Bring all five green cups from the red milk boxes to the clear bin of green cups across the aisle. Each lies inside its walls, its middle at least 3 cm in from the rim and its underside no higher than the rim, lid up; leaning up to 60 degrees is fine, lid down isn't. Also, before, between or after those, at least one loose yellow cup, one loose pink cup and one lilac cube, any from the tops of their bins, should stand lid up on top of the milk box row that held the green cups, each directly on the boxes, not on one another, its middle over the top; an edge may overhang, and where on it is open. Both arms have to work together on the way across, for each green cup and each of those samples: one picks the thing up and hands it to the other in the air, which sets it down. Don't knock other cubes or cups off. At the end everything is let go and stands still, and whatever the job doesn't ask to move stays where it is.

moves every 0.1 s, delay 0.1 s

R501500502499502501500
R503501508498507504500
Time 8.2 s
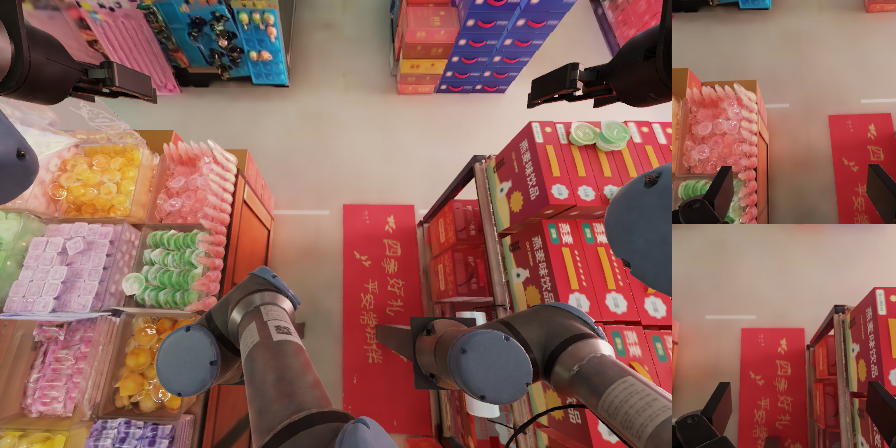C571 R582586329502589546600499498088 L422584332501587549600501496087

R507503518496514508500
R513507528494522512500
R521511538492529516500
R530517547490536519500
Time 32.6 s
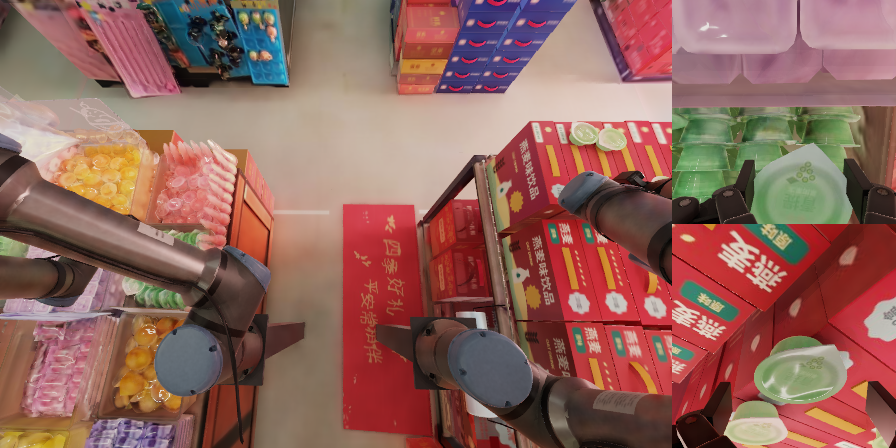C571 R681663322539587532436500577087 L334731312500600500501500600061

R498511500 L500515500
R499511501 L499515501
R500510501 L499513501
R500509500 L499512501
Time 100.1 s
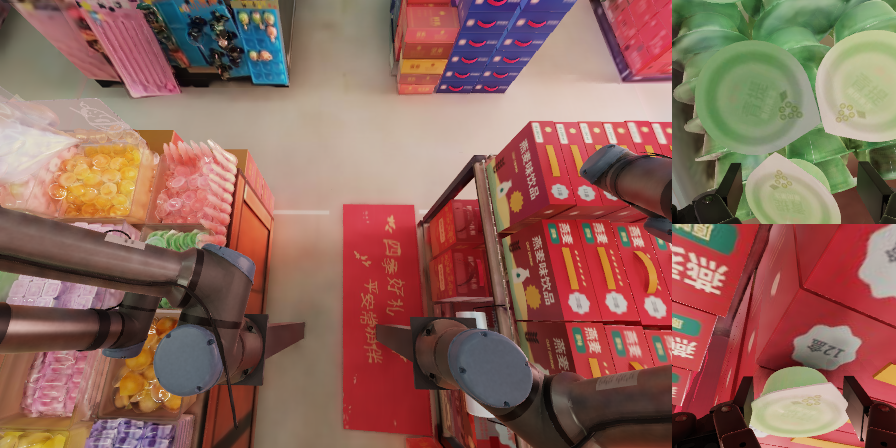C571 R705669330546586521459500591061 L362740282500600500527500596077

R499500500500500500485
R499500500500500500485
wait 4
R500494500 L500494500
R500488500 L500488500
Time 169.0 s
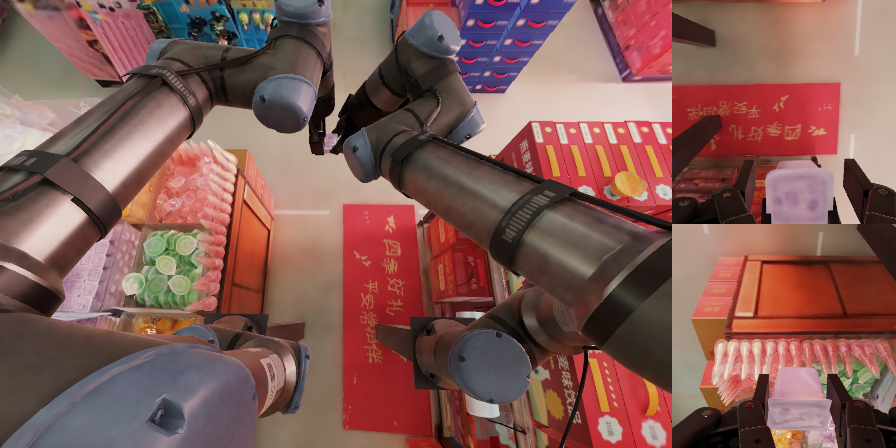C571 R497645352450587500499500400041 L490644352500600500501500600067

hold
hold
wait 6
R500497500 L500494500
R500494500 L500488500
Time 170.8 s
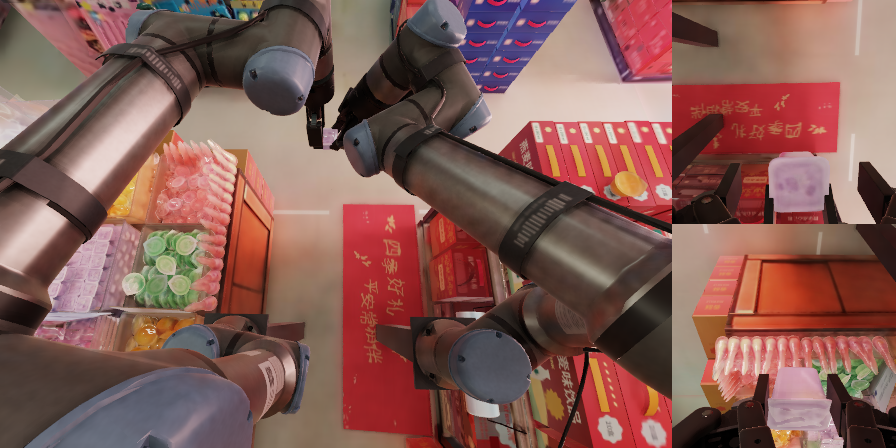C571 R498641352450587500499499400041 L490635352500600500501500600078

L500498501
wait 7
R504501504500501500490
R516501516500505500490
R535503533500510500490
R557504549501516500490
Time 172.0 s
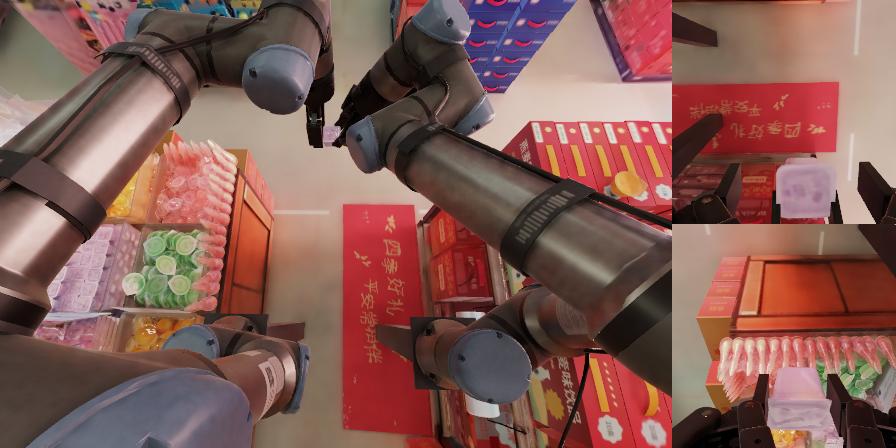C571 R501640355450587502496500400041 L490634352500600500501500600078

R580507560501520500490
R602508565500524500490
R624511566500527500490
R643513560500529500490
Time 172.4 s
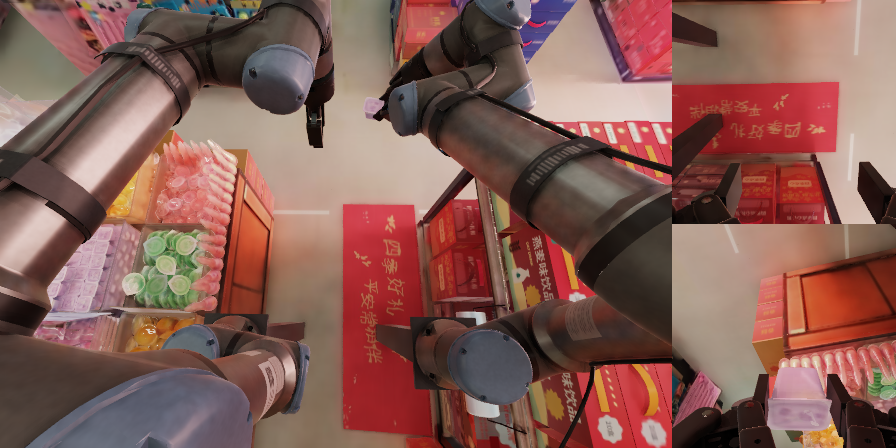C571 R536643379453586517467500406041 L490634352500600500501500600078

R598510536500520500490
R608510527500520500490
R628512519500523500490
R617512516500521500490
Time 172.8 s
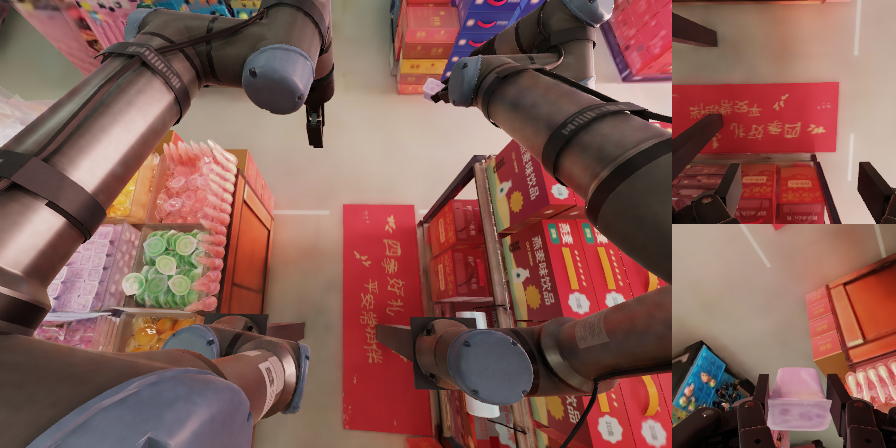C571 R580646392460586530441501419041 L490634352500600500501500600078

R618513504500521500490
R631515492501523500490
R619513491501521500490
R612514480500520500490
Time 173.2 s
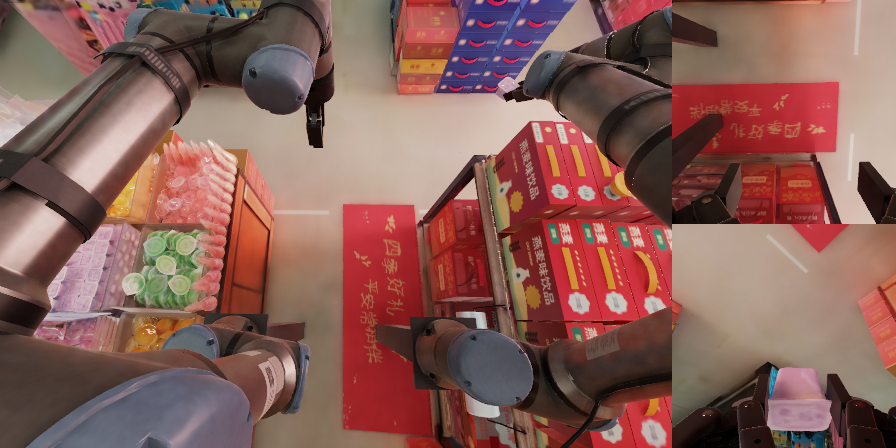C571 R626651392470586541421501439041 L490634352500600500501500600078

R617515469500520500490
R606514471500518500490
R592513465500516500490
R586512461500516500490
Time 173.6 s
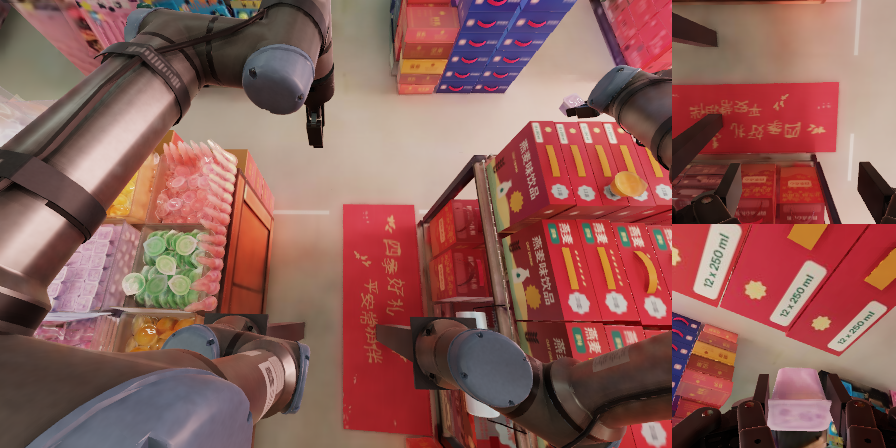C571 R656655384478586546411501455041 L490634352500600500501500600078

R608516447500520500490
R578513456500514500490
R548509471500509500490
R520505487500504500490
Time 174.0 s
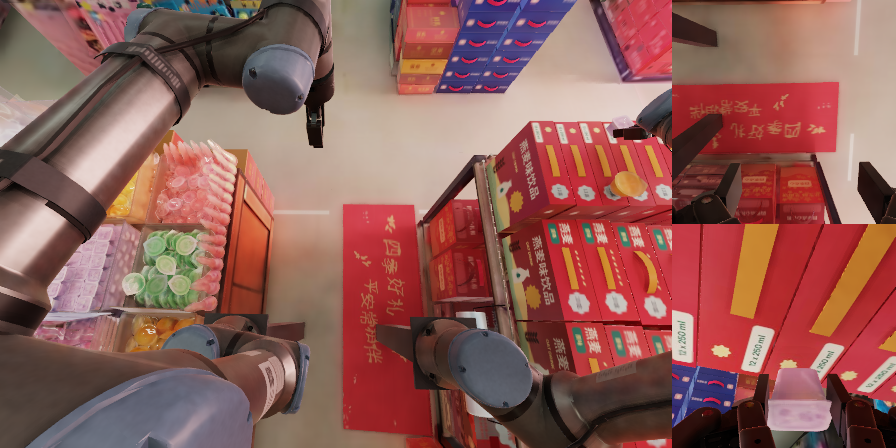C571 R688659368488586549404502473041 L490634352500600500501500600078

R505503496
hold
hold
hold
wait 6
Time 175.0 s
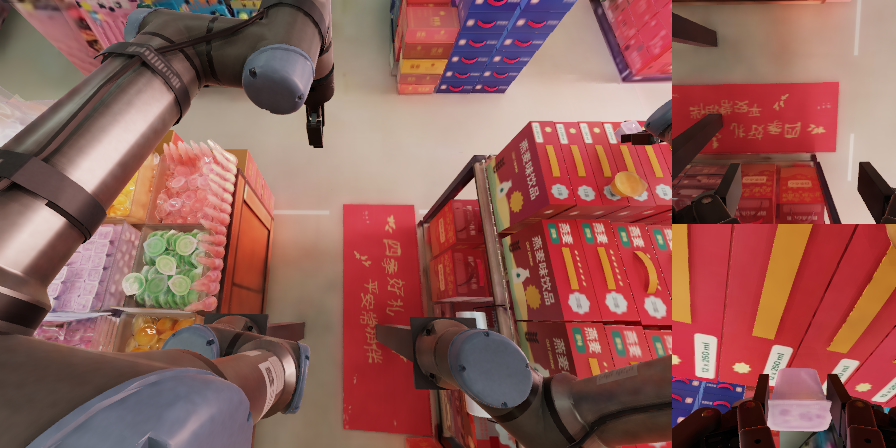C571 R691659366489586550403502475041 L490634352500600500501500600078

L495504506500497500500
L480513521500489500500
L457528542500478500500
L430544560500466500500
L405559569499456500500
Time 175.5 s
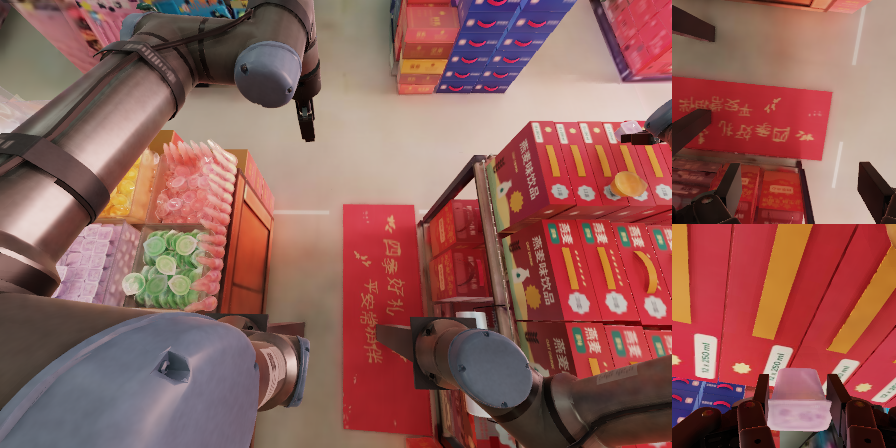C571 R691660366489586550403502475041 L480640362500600500484500599078

L380572569499449500500
L416550543499466499500
L404556535500463500500
L385566527500456500500
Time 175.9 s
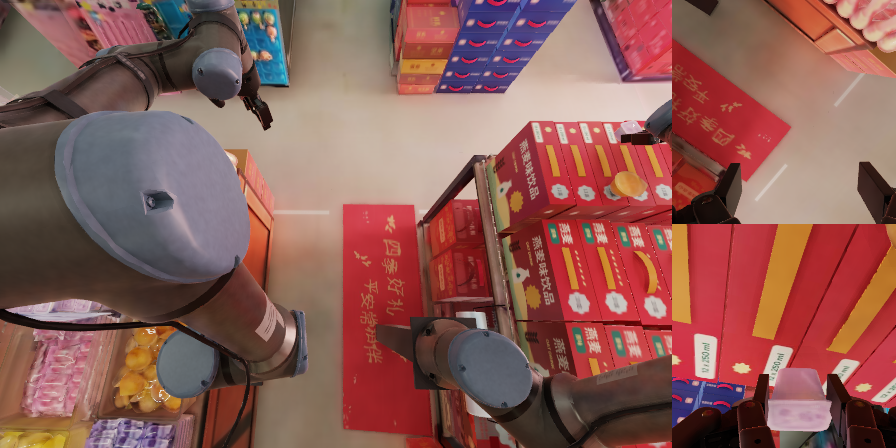C571 R691660366489586550403502475041 L445661382500600500437500577078

L395560523500461500500
L394561508500462499500
L385567496500459500500
L396561494499462500500
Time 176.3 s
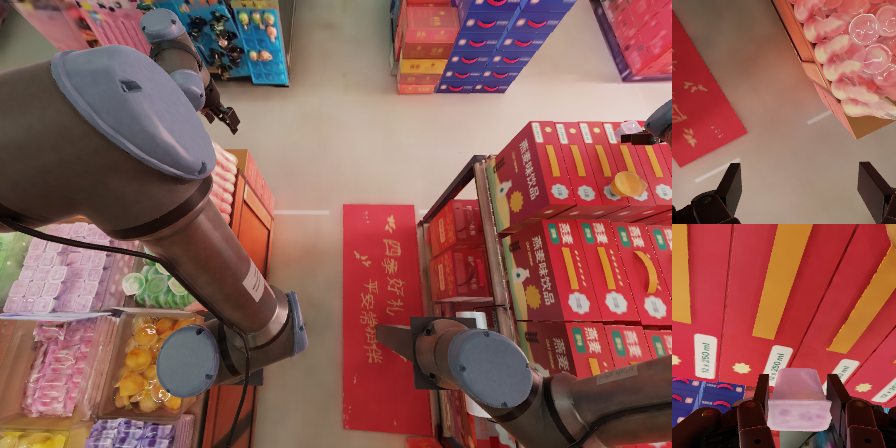C571 R691660366489586550403502475041 L407682389500600500408500538078

L408557483499466500500
L411557475500466499500
L389572463500458499500
L419556466500468500500
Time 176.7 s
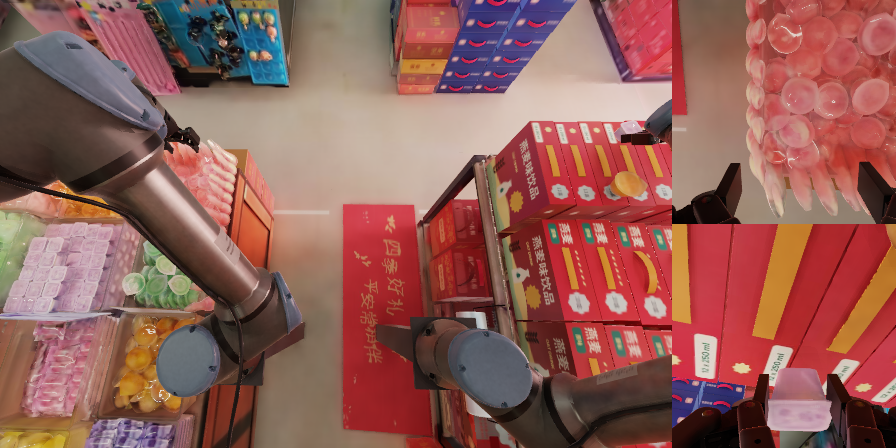C571 R691660366489586550403502475041 L369705382500600500400500490078

L452536476500480500500
L480517488500491500500
L496505496
L502502498
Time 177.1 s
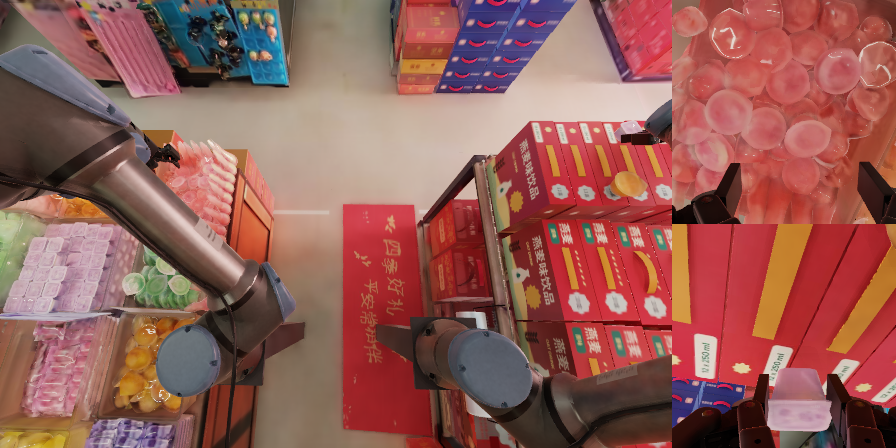C571 R691660366489586550403502475041 L352716374500600500406500467078

L502502499
L502502499
L501502499
L501502499
L501502499
L501502499
L501502499
L501501499
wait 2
L496520500496500499500
L487556498490500496500
L483572497487500496500
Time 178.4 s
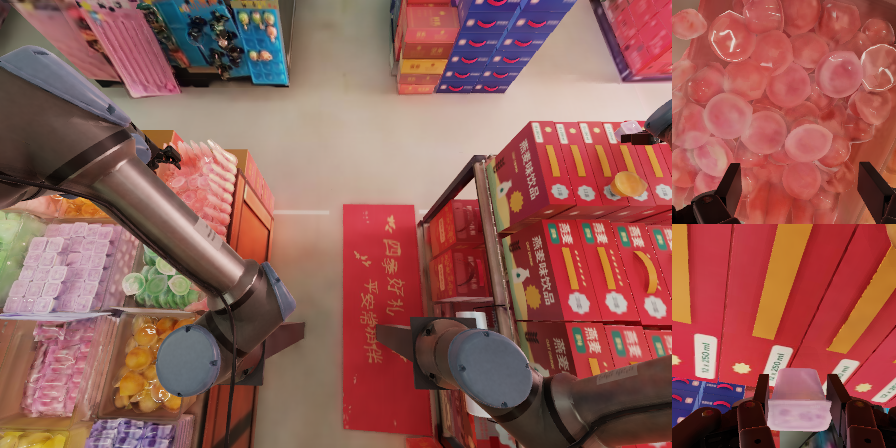C571 R691660366489586550403502475041 L351720374501600497406500467078

L490548497491500497500
L497515498497500499500
hold
hold
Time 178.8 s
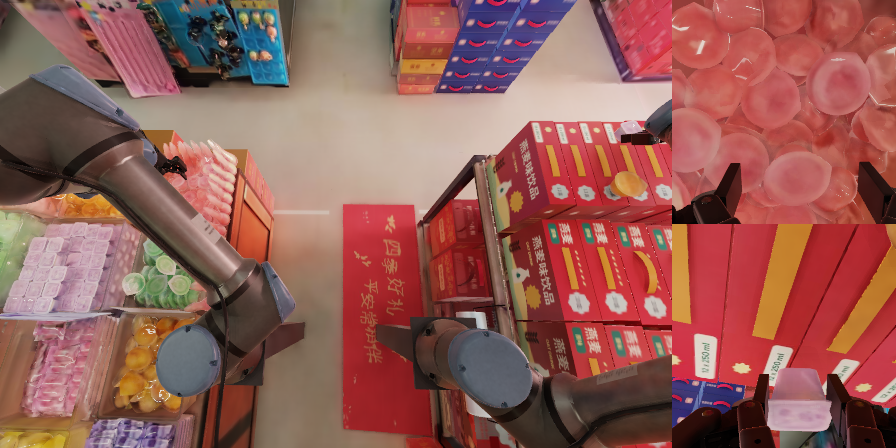C571 R691660366489586550403502475041 L348736373505599488406500467078

hold
hold
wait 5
L500503500500496499490
L500506500501492497490
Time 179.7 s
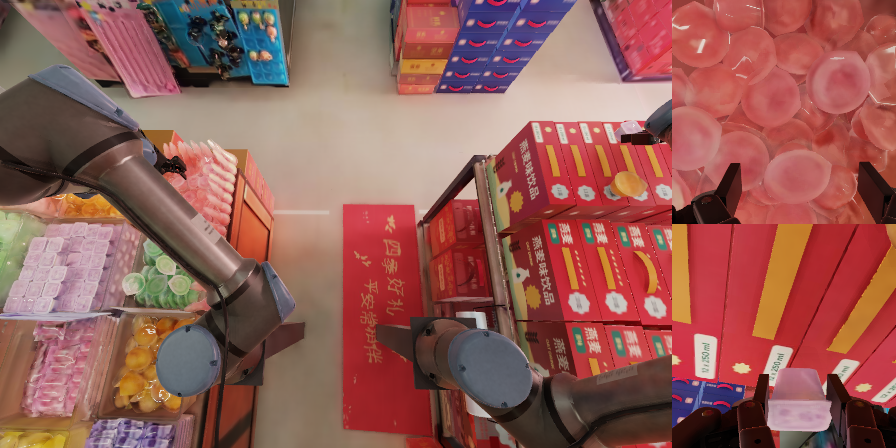C571 R691660366489586550403502475041 L348736373505599488406500467078

L501509500502488496490
L502511498502489495500
L502511498501493497500
L502511497500497498500
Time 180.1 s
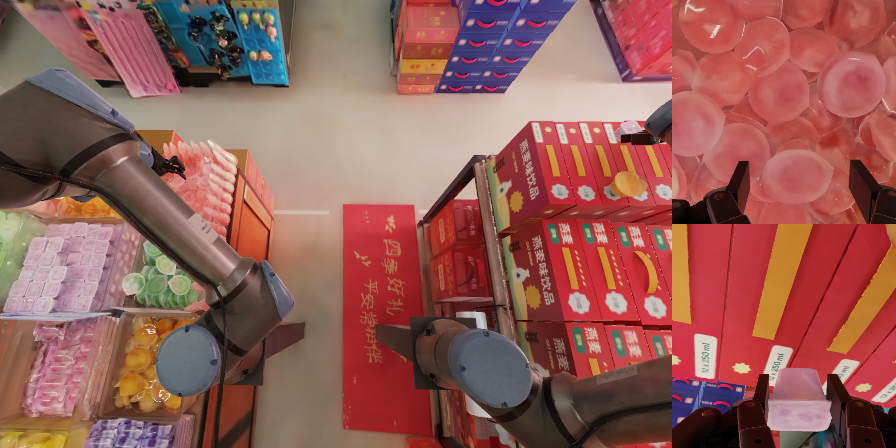C571 R691660366489586550403502475041 L348738373511599492411506454068

R500503500 L501509499
R500507500 L501509499
R500510500 L501508499
R500510500501500500490 L502508499
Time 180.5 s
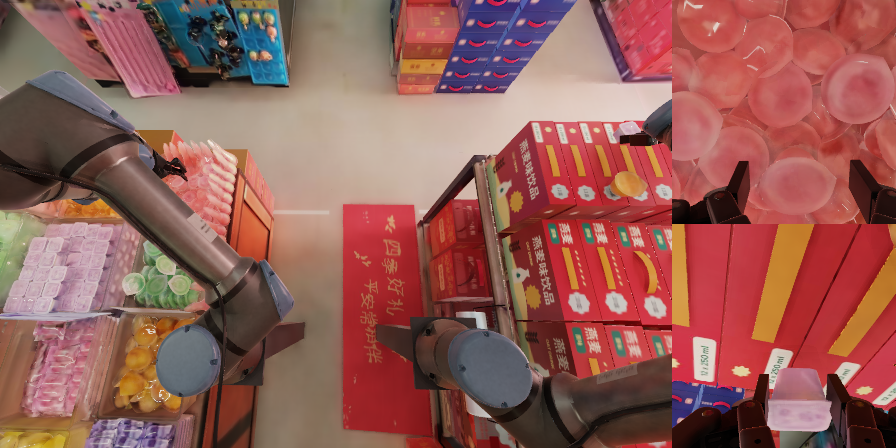C571 R691661366489586550403502475041 L348740373511599492411506454068

R500510500 L502507499
R500510500 L502507499
R500509501 L501505499
R500508501 L501503499
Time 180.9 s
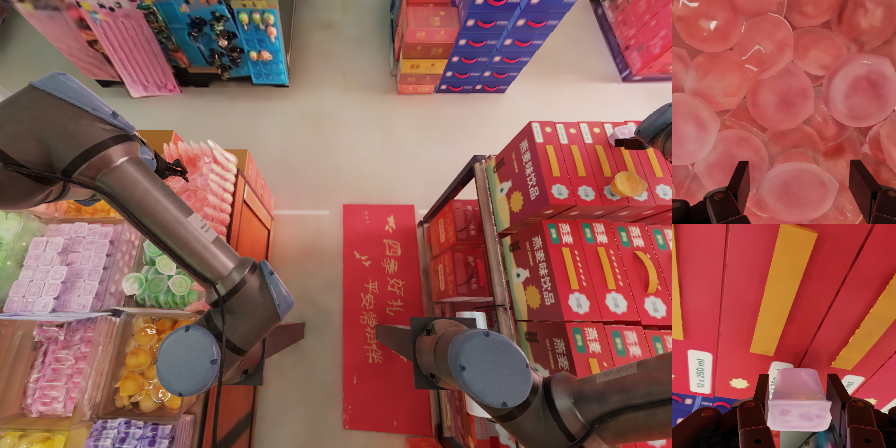C571 R691664366489586550403502475041 L348742373511599492411506454068

R500507500 L501502499
R499506500 L501502499
R499503500500500500525 L501502499499500500462
R500501500500500500525 L501502499499500500462
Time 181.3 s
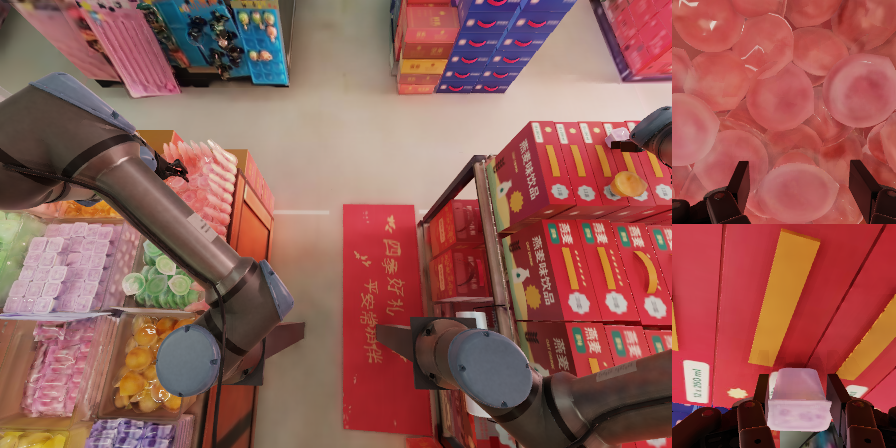C571 R691667366489586550403502475041 L348742373511599492411506454068

R500500500500500500525 L501502499499500500463
R500500501500500500518 L501502500500500499478
R500500501500500500507 L501502499500500499482
L502502499500500499482
